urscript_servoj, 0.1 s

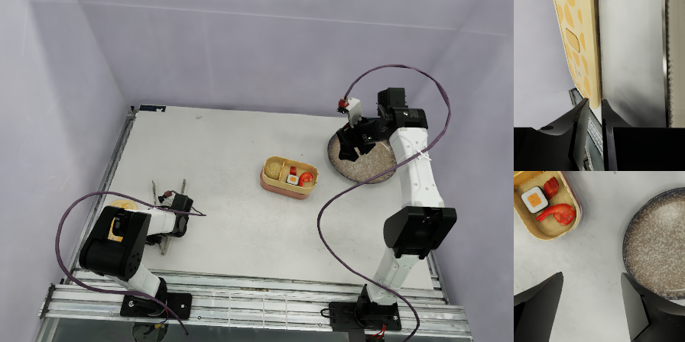R joints 0 112 120 -71 -27 -41, 434 -239 235, 40 46 -79, 75 -66 0, 61. L joints -10 92 29 -22 -60 2, 197 420 25, 19 85 -50, -4 -50 -86, 14. Camera -123 32 950, 54 0 -84, 5 -100 3
servoj([0.0062, 1.9512, 2.0993, -1.2435, -0.4789, -0.7181]) # right
rq_move(67) # right
servoj([-0.1727, 1.6091, 0.5145, -0.3840, -1.0525, 0.0381]) # left
rq_move(213) # left

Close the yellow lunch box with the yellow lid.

servoj([0.0065, 1.9611, 2.1068, -1.2484, -0.4782, -0.7191]) # right
rq_move(65) # right
servoj([-0.1654, 1.6425, 0.4970, -0.2701, -1.0512, 0.0579]) # left
rq_move(210) # left
